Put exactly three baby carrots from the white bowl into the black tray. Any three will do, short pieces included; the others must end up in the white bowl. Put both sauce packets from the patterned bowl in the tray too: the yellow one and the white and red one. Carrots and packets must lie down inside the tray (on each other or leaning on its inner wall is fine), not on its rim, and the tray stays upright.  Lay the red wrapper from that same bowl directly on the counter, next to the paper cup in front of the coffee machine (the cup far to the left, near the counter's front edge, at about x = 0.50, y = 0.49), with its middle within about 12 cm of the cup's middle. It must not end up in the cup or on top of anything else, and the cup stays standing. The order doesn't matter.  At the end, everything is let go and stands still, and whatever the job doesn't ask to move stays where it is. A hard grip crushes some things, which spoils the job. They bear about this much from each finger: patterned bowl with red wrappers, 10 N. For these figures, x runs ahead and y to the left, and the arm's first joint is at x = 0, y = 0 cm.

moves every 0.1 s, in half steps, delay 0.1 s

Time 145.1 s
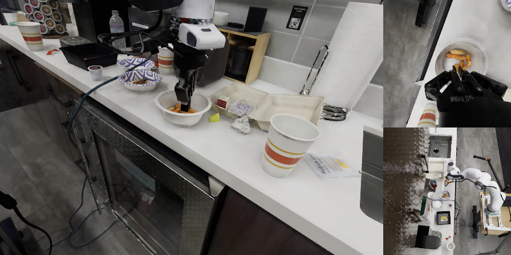C535 R501562367502600501526498597013e393451339

R490448486495500506490
R492478486495500506490
R493488485495500506490
R494486487495500506490
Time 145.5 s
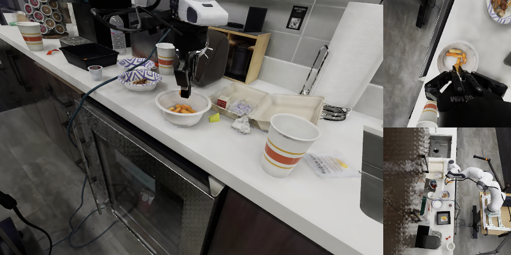C535 R500555367502600502526498597013e390448338

R497484490495500504490
R500484494
R503486497
R503490497
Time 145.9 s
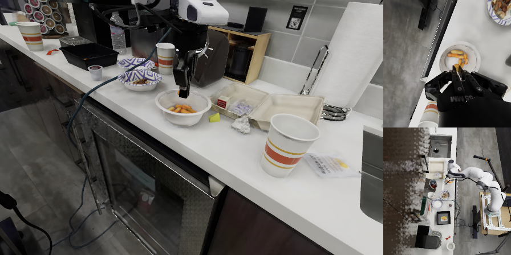C535 R500554366500600500526500597013e390448338

R501496498
hold
hold
hold
